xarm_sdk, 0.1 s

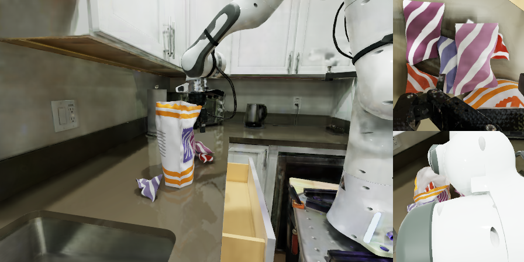R 521 -233 132, -7 0 -100, -66 75 5, 88. Camera 236 538 309, 35 -91 -21, -93 -36 2
arm.set_servo_cartesian([521.4, -233.2, 131.8, 177.3, -3.0, -138.2])
arm.set_gripper_position(848)

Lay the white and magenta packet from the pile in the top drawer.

arm.set_servo_cartesian([517.2, -232.1, 89.9, 177.2, -3.0, -138.2])
